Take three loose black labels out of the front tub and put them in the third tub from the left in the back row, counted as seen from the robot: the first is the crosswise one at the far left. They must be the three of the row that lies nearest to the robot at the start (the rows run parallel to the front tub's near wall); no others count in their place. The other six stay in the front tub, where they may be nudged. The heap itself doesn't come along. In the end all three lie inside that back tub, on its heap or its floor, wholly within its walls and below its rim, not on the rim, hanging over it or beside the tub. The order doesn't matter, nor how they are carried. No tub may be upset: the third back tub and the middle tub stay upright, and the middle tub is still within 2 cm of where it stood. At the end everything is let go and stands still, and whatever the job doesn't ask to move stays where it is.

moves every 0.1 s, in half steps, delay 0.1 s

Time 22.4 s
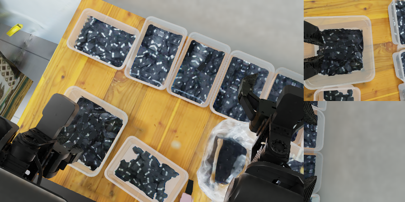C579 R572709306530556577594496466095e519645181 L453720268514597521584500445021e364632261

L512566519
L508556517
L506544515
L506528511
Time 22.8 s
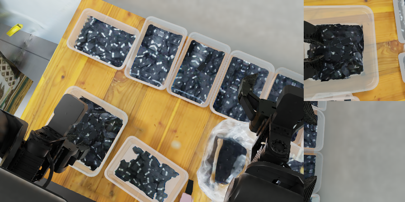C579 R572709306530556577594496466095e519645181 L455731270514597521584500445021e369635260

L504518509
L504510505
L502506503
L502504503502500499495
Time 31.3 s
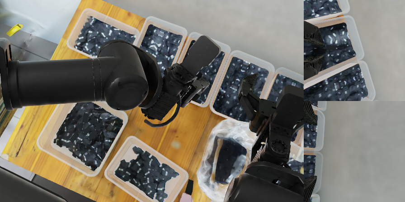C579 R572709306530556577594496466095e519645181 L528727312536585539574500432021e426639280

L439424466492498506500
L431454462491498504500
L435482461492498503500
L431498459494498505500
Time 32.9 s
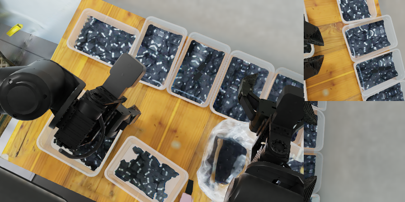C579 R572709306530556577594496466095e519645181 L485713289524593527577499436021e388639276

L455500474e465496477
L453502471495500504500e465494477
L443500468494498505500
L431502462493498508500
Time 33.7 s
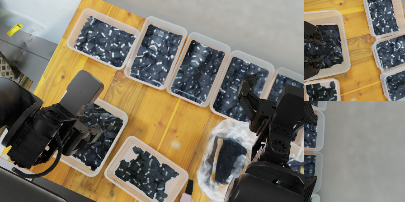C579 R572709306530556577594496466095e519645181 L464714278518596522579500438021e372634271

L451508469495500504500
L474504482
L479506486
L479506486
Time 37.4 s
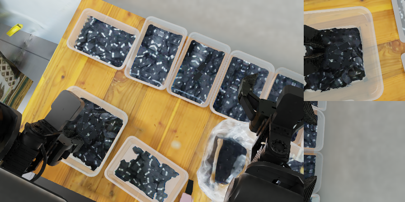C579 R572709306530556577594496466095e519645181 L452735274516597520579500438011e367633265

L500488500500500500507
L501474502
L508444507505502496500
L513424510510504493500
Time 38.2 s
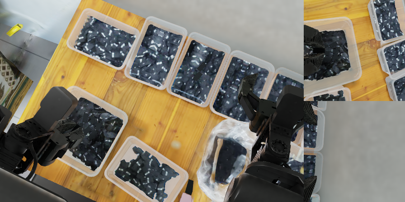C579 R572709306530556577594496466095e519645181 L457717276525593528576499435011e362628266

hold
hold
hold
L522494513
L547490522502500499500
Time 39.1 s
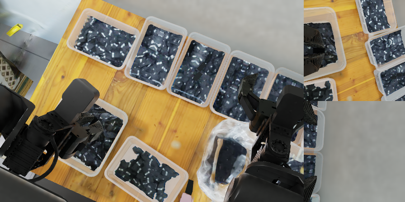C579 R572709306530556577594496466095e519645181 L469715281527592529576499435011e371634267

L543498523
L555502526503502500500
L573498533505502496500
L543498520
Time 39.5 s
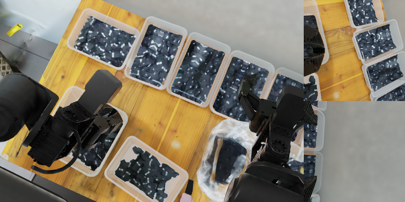C579 R572709306530556577594496466095e519645181 L480714286528591531575499434011e380639268

L543500520
L557504525503502498500
L573498533505502496500e565518503
L543500520e542512499
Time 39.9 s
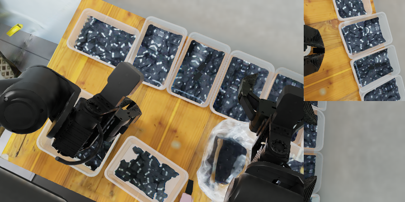C579 R572709306530556577594496466095e519645181 L490715291530590533575499434011e389642270

L546498521
L556502528503500498500
L573498533505502496500
L543500520
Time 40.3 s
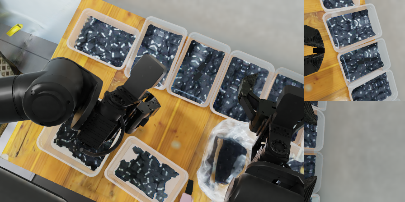C579 R572709306530556577594496466095e519645181 L500715295531589534574499433011e399644270

L543502520503502498500
L557508525
L570506530503500498500
L544502522
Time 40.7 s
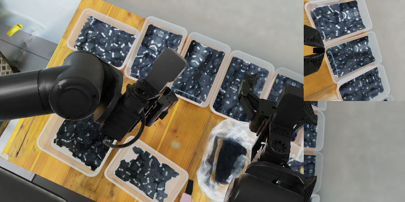C579 R572709306530556577594496466095e519645181 L511716300533588535574499433011e408644273

L536518518503502498500
L542532519e540490520
L543532517e546488521
L536524518504502499500
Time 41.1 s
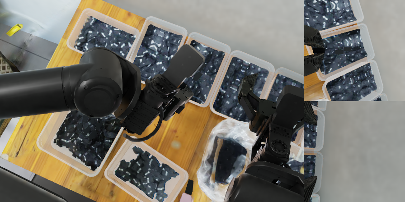C579 R572709306530556577594496466095e519645181 L519721303535587536574499432011e416643275

L525524513
L515524506
L512520506
L511516504e516490515
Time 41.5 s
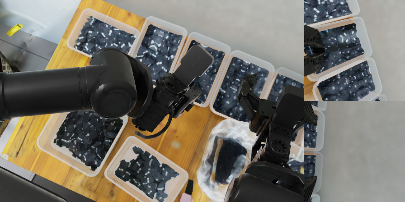C579 R572709306530556577594496466095e519645181 L524726305535586537573500432011e422642276

L510514503e516490518
L506512508
L506512505
L508510504
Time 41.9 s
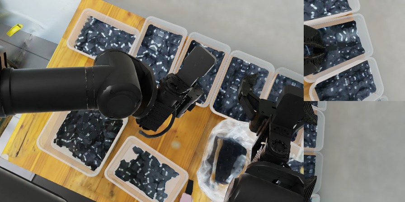C579 R572709306530556577594496466095e519645181 L525729306535586537573500432011e425640278

L507508502
L504504502
Le504494509
Le503494510
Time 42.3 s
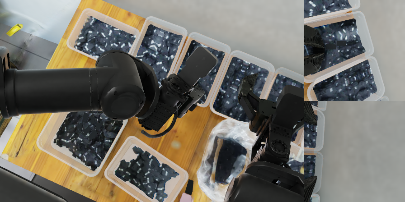C579 R572709306530556577594496466095e519645181 L526730306535586537573499432011e426640277

L499498506
L498498504
hold
hold
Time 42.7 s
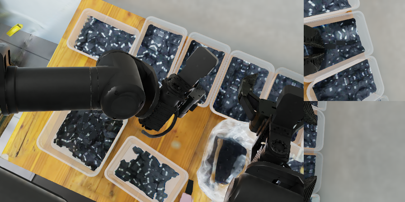C579 R572709306530556577594496466095e519645181 L526730306535586537573500432011e426640279

hold
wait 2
L500500500500500500514
L500500500500500500511
L500500500500500500508
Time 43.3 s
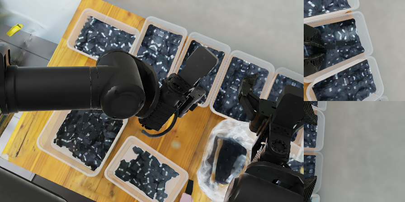C579 R572709306530556577594496466095e519645181 L526730306535586537573500432017e426639279

hold
hold
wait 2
L493482498
L486462495
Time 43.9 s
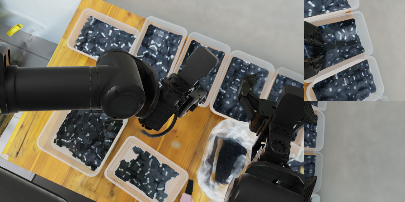C579 R572709306530556577594496466095e519645181 L526729306535586538573500432021e425640279

L477440490
L470428483
L459426479499500498540
L451430475499500498540
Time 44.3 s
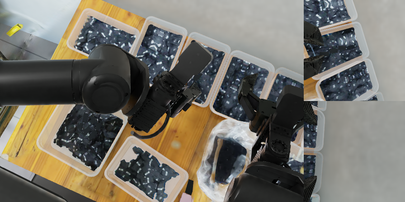C579 R572709306530556577594496466095e519645181 L521717304535586538573500432026e417640281

L452448476499500498540
L461462479499500498540
L478482487500500500535
L494496495500500500525
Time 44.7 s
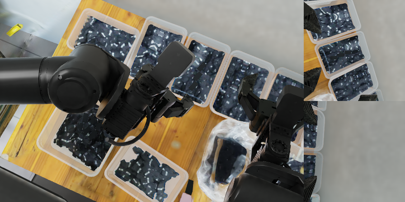C579 R572709306530556577594496466095e519645181 L512707300535586538573500432076e408640281

L499502498500500500512
hold
hold
hold
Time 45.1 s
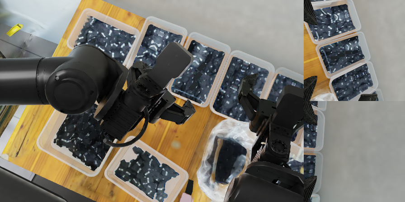C579 R572709306530556577594496466095e519645181 L512707300535586538573500432096e407640281

hold
hold
hold
hold
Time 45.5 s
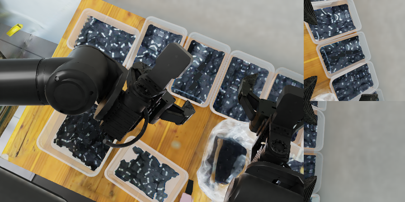C579 R572709306530556577594496466095e519645181 L512707300535586538573500432096e407640281

hold
hold
hold
hold
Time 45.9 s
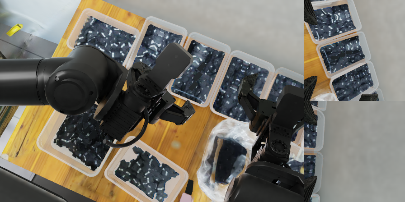C579 R572709306530556577594496466095e519645181 L512707300535586538573500432096e407640281

hold
hold
hold
hold
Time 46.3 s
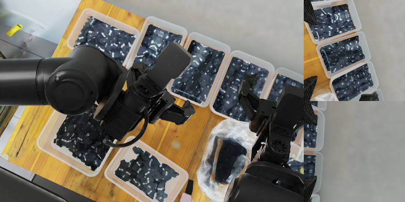C579 R572709306530556577594496466095e519645181 L512707300535586538573500432096e407640281

done
